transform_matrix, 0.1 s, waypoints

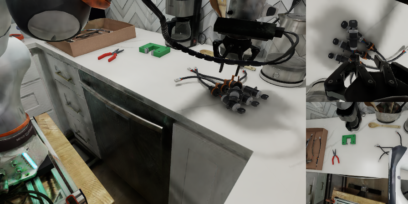R 613 -336 98, -2 2 -100, -34 94 3, 42. Camera 37 -607 392, 54 61 -58, 75 -67 -2
matrix: -0.941 -0.337 -0.016 0.613 -0.337 0.941 0.025 -0.336 0.007 0.029 -1.000 0.098; gripper: 0.042

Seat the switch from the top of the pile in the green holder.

matrix: -0.938 -0.347 0.000 0.627 -0.347 0.938 0.003 -0.363 -0.001 0.002 -1.000 0.113
